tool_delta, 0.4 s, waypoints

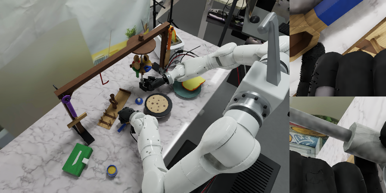R -23 1003 845, -75 48 45, 57 13 81, 19, tips 23 -138 206, 32 -151 190, 12 -122 113, 25 -126 115, 25 -115 98. L -98 1037 593, 10 99 14, -80 0 59, 28, tips -14 147 191, -3 175 194, -8 130 109, -4 126 98, 9 126 85. Camera 1052, 0 81 59, 100 0 0

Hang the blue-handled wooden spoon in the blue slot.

R500500500500500500481t499500500i500500500m500500500r500500500 L498499489501499500472t499499500i500500500
